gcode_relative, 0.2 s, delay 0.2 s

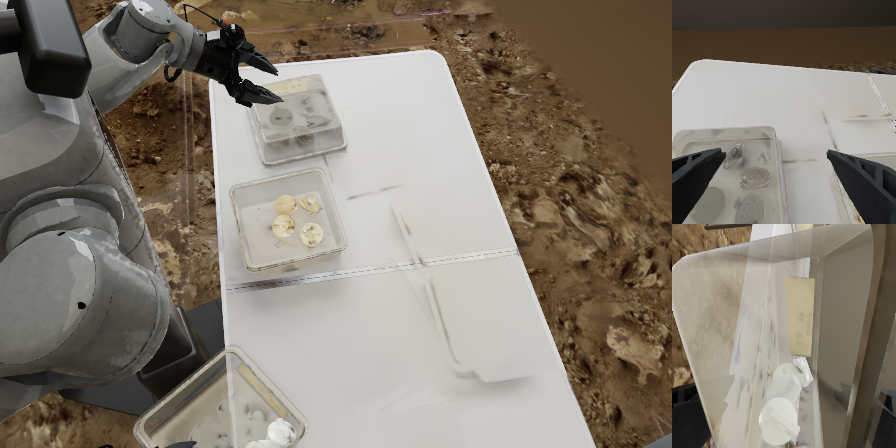R -18 -242 46, 97 13 -21, 21 2 98, 79. L 352 298 209, 77 -25 -59, -27 -96 5, 79. Camera 118 -476 976, 23 48 -85, 90 -43 0

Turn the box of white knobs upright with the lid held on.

T1 G91 G1 X13.0 Y1.9 Z0.1 A0.1 B1.1 C0.1 S78.8
